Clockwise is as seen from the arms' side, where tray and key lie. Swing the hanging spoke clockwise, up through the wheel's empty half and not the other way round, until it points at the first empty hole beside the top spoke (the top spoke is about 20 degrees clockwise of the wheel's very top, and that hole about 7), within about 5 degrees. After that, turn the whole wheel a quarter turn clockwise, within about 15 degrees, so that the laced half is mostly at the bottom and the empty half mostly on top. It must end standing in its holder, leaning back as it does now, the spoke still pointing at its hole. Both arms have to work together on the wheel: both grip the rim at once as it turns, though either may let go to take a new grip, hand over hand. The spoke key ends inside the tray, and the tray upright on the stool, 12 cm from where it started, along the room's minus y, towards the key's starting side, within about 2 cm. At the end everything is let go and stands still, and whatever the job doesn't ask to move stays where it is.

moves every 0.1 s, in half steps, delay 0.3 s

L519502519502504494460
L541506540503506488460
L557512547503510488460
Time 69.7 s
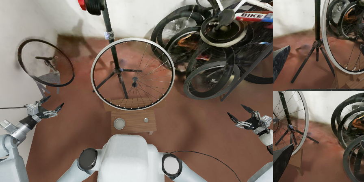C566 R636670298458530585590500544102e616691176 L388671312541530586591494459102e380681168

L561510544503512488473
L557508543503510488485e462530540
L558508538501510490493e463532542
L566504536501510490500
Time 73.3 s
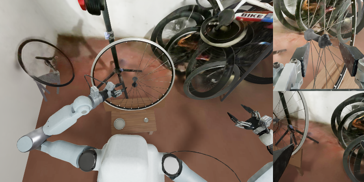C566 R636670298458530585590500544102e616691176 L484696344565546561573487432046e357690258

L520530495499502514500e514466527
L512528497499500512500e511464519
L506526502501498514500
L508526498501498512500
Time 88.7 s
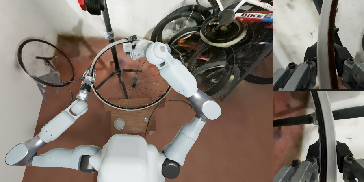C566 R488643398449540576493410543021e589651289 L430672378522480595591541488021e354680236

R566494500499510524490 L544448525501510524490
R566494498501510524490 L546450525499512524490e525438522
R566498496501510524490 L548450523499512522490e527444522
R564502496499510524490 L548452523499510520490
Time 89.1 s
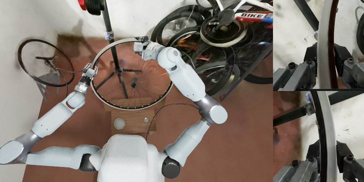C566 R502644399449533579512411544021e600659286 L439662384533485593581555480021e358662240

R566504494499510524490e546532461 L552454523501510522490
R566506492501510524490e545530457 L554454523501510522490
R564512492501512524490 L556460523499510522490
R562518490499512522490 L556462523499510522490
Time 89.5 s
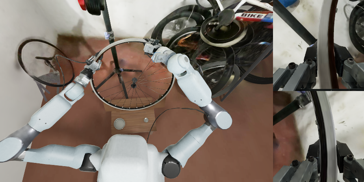C566 R515646399450525583530415544021e609668280 L449653388542493590569567473021e365649245

R561518488499510522490 L557464520499510522490e536462530
R559518486501510524490 L559464518501510522490e536466530
R557522486501510524490 L561468518501510520490
R557524484501510522490e531526448 L561470518499510522490
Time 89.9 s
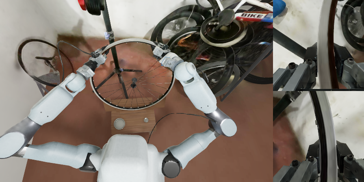C566 R529651398454519587547422542021e617675271 L462647392549502587554577467021e374638250

R555526483499510522490e529520444 L563472516499512522490
R553530483499510522490 L563472516501510522490
R551534481499510522490 L563478514501510522490
R551536481499510524490 L565480512499510522490e548478533
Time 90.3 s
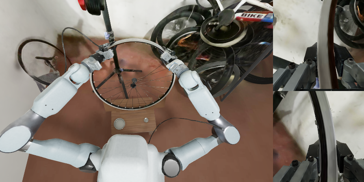C566 R541658395459512590563432538021e624682262 L475643395555512582538584462021e383630256

R547538479501510524490 L565482512499510520490e546482535
R547538477501510522490 L567484512499510520490
R543542475499510522490 L567488510501510522490
R539544476499510522490 L565488510501510522490
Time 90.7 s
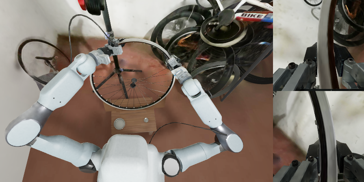C566 R551666392464506593576444533021e628688251 L489642397559523578520589458021e395624262

R533550476499510522490 L565494508501510520490
R530550474499510522490 L565494508501510520490
R528554472497508524490 L566498506501510522490
R526554472497508524490 L566498504501510522490e552502537
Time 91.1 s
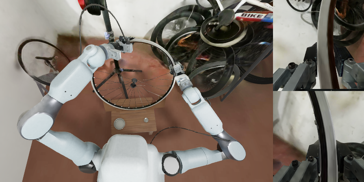C566 R560676388472501596587457526021e631691241 L503642398560534572502590456022e407620268

R518552473499508522490 L560500502501510518490e544508537
R514548475499508518490 L556500503499510514490
R505530484499504510490 L532494504500504508490
R500526492497502508490 L523496511500502506490
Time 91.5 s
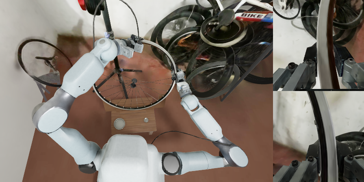C566 R567687383479498598594473520022e632692234 L516645398559544567484588456022e418618273

R498532494497502510490e500490500 L523504515500504506490e516516531
R498526494497500508490e500488500 L519502513e506518530
R494520498 L511502513498502500490
R492518502496500502490 L505504516
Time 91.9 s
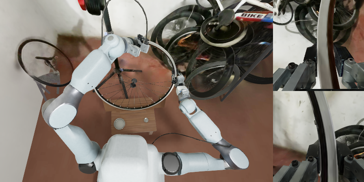C566 R569694381483498599597480516022e632692231 L523648399558550564475586456022e425620278

R492518504 L503506518
R494516504496498502490 L503504514500500500490e497518522
R494512502 L503500510e495518522
R494510502 L502498508
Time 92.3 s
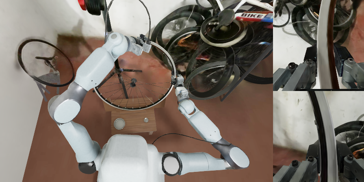C566 R569697382484500599597482515021e632691232 L524651401558551563474585454021e426622282

R494512502 L501502510498500498490
R494514502496500502490 L499504512
R494514502 L499504512
R494512502 L499502508e493516516
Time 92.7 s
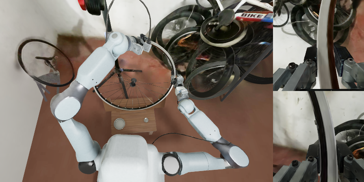C566 R569698383484500599597483516021e632691233 L524652402558552563474585454021e426625285

R494510500498498500524 L498500506500500500525e491514515
R494508498498498500524 L500498502498500498525
R494506498498498500521 L498498502500500498521
R496502498500498500506 L500502502500500500506
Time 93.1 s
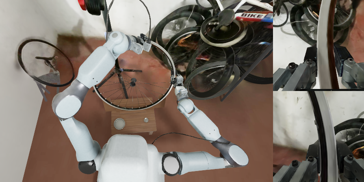C566 R569699383484501599597483516023e632691234 L524652404558553562474584453023e425626287

R496500498 L498506502
L500504500
hold
hold
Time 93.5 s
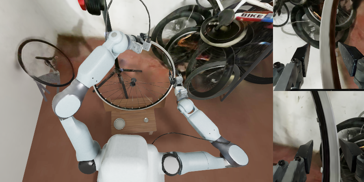C566 R568700383483502599597483517044e632691234 L524652404558552562474585453044e425627288

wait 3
R503500482 L487490489
R506500466 L476478475
R509500455 L466466464500500498507
R509500453 L465468456498500498507
R511500455 L477492449494500498516
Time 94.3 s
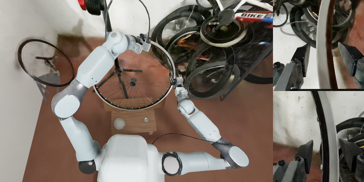C566 R569700380483502599597483517044e632691230 L522651402558553562474584453044e423626286

R511502459 L489512445492500499512e457502483
R514502467 L503540448488502499508e464510494
R514502473 L515554451486502497500
R513500479 L517558459488502499500
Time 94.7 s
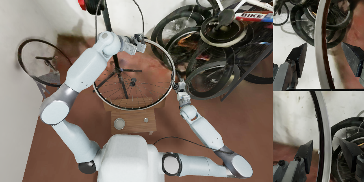C566 R572700371483502599597483517044e632691220 L516648393558554561475583450060e415624281

R511500481 L518556461488502499500
R511500481 L516558461488500499500
R511500481 L518564461486500499500
R505500490 L512544473490500499500e489512509
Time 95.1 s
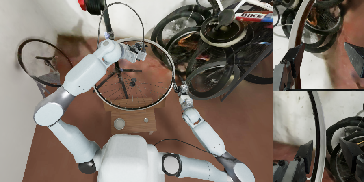C566 R575700366483502599597483517044e631690213 L519658384559558556476579443061e410626280

R505500492 L510542473492500499500e487514509
R509500487 L512550465490500497500
R513500487 L515564457486500499500
R507500492 L510542471490500499500
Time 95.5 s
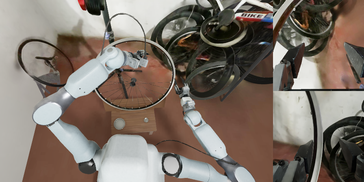C566 R576700363483502599597483517044e630690208 L521668379560561552478575437061e408627281

R507502492e497510488 L510540471490500499500
R509502491e497512484 L510550465488498499500
R511498491 L511564457486500499500
R508498494 L508542471492500499500
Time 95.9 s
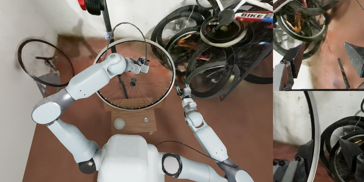C566 R578700361483502599597483517044e629691205 L523678372560565547479570431061e406629282

R506500494 L504542472490498499500
R506500494 L508550463488498499500
R507498492 L509564457486498499500e487524517
R506498494 L506542470490500501500e489520515
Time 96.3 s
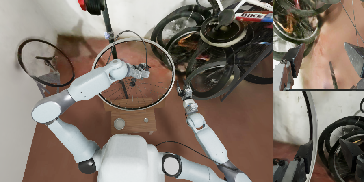C566 R580700360483502599597483517044e629692202 L525688366560567543481564426061e404632283

R504498496 L506540468490500499500
R504498496 L506546464488498499500
R506498496 L505566454484498501500
R506498496 L504542472492500500500
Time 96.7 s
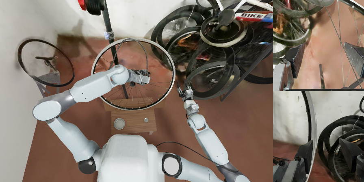C566 R581700358483502599597483517044e628692200 L526697360560570538482559421061e403634285

R504498498 L502542470492498500500
R504498498 L502550464488496499500
R504498498 L503564452484498499500
R504498498 L500542470490500501500
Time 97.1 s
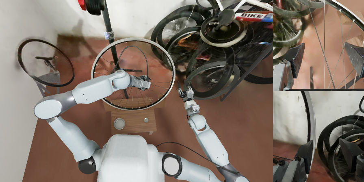C566 R582700357483502599597483517044e628692199 L527707353560573534484552416061e402637287

L500540470490498501500e504498500
L500550464488496501500e506498502
R502498500 L499564454486498503500
L498542470490500501500
